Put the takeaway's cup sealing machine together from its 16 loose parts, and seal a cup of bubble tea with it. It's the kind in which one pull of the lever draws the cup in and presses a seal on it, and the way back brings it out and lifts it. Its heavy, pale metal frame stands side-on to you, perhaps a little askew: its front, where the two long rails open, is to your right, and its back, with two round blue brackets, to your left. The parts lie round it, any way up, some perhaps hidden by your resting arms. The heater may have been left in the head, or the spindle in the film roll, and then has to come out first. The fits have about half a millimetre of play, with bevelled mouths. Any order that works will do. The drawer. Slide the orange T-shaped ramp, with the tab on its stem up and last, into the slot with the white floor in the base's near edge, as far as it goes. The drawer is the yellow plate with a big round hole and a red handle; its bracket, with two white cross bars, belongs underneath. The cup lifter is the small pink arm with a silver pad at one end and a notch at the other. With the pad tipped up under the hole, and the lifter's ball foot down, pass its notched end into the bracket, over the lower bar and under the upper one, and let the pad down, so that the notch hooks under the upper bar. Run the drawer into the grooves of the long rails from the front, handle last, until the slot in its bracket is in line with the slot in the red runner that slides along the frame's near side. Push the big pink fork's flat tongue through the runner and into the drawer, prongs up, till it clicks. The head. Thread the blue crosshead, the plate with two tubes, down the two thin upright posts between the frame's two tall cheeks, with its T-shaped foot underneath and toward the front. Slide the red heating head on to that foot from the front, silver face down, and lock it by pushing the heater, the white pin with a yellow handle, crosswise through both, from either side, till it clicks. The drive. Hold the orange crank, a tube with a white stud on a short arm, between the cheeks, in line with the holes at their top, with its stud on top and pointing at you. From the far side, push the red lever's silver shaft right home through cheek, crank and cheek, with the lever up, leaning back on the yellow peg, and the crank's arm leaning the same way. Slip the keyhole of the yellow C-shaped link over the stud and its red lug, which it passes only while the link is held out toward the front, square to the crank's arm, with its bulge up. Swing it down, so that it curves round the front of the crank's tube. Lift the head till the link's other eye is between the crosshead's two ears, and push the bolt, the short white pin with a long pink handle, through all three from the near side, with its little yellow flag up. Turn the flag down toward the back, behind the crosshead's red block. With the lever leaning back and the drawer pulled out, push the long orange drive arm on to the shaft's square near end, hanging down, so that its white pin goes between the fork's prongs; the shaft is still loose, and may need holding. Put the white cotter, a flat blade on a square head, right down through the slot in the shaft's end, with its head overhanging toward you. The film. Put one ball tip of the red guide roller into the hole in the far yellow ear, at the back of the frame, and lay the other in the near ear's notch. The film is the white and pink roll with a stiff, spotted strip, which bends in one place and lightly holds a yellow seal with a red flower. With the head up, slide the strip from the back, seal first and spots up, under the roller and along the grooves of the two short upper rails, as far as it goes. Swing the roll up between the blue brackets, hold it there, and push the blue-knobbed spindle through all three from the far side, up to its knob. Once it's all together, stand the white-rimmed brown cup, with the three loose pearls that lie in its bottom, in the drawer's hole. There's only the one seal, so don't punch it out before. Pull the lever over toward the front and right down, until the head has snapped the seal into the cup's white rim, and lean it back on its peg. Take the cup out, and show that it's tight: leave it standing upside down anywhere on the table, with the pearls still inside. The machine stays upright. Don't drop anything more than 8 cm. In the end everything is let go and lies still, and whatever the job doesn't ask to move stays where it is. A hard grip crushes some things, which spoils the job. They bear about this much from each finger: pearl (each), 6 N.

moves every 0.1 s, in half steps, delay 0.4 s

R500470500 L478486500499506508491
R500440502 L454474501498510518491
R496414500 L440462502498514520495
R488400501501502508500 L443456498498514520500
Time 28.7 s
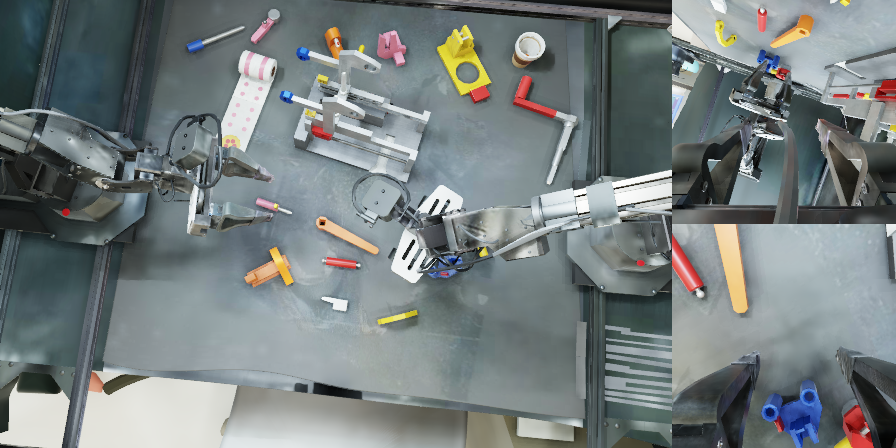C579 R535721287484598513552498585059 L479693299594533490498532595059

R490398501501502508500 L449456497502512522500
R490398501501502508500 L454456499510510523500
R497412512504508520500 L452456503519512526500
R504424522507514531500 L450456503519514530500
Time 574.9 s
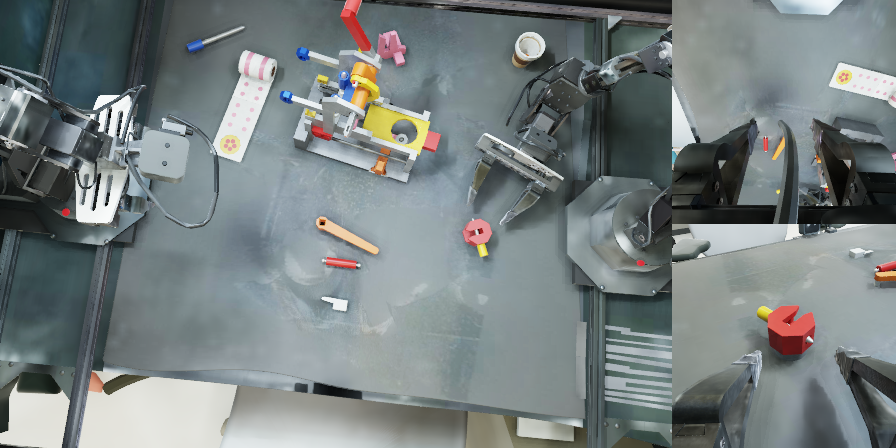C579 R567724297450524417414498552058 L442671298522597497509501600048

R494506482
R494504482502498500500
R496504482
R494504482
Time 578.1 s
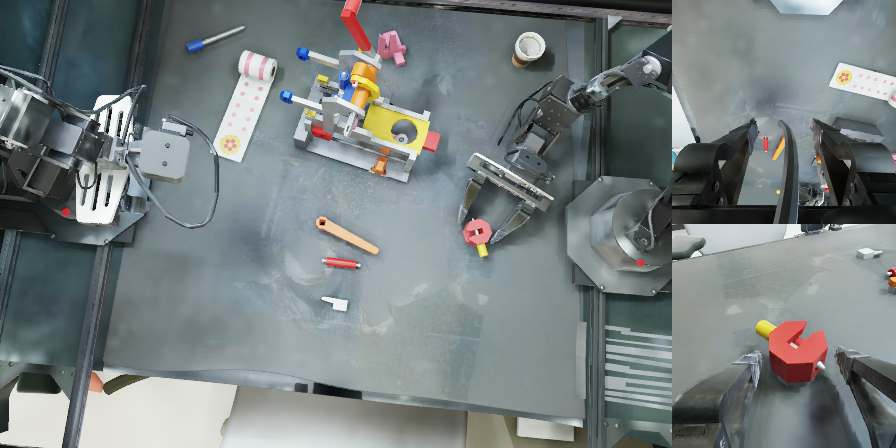C579 R564726290449526418415498552058 L442671298522598497509501600048

R500500498500498500460
R500500500500500500460
R500500500500500500460
R500500502500500500460
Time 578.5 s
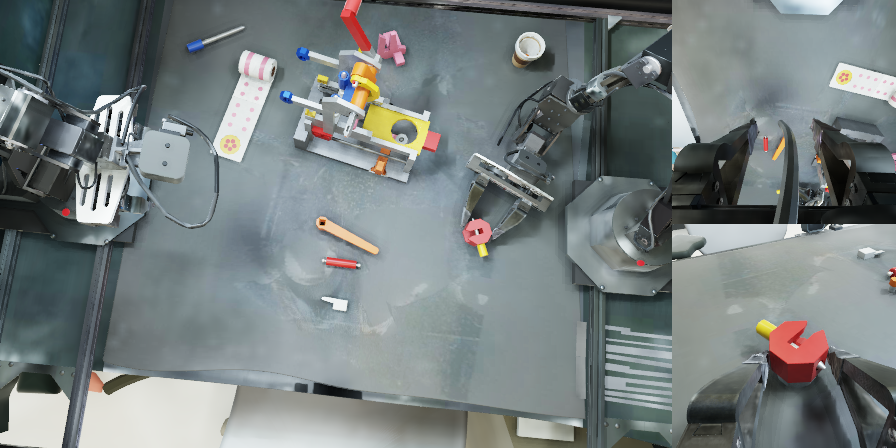C579 R564726290450526417414498551042 L442671298522598497509501600048

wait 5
L518490494494486497480
L537480488485472491480
R498480500 L551470485481464488489
R498462502 L555468486478462486500
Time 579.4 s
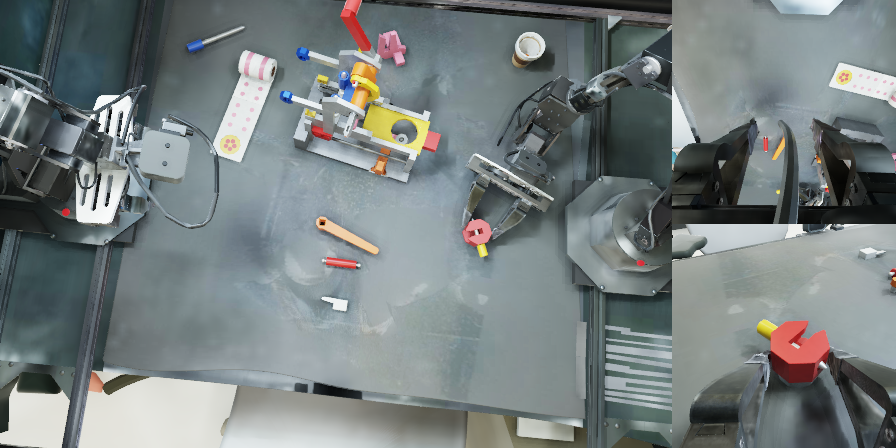C579 R564726290450526417414498551042 L442671298522598497509501600048

R494450501494506501490 L555468484478462486500
R492448497486512499490 L557468484478462486500
R472444497486514503490 L551470487481466488500
R454438499489516511490 L545474489483470490500
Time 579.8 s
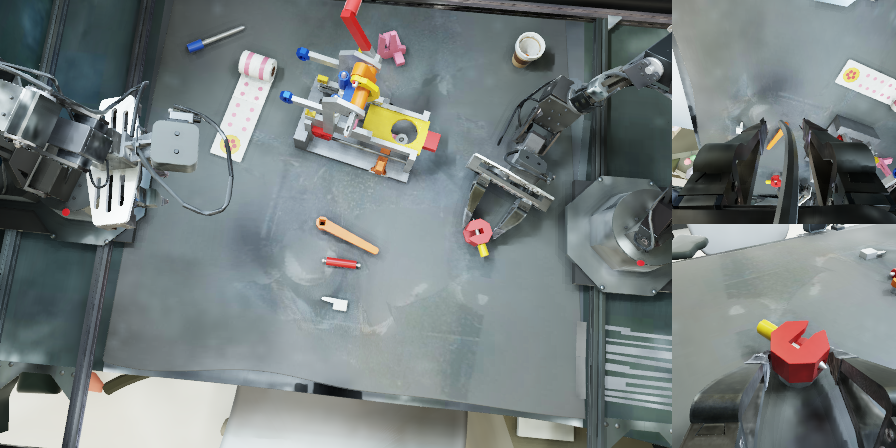C579 R564724290450526417414498551042 L448669295527596493490510599029

R447440497491514515490 L539478492485474489500
R445438493496506519490 L539476492485476489500
R443436496500500522490 L540476494485476489500
R438432498505498526490 L540476494485474489500
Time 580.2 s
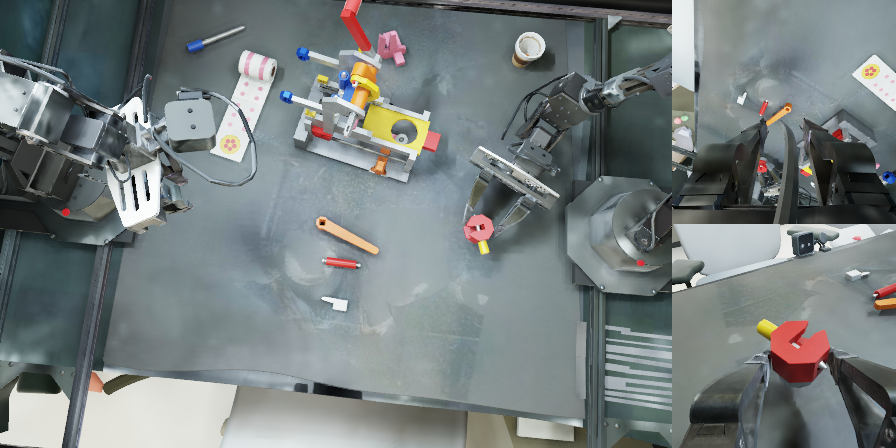C579 R560714290444520420418500557042 L457665292535593489471522593029

R456452500504498518490 L528482497491482491500
R454452501504498518490 L528482497491484491500
R448442501502496522490 L530482495489480491500
R438432500503496526490 L535480492487476489500
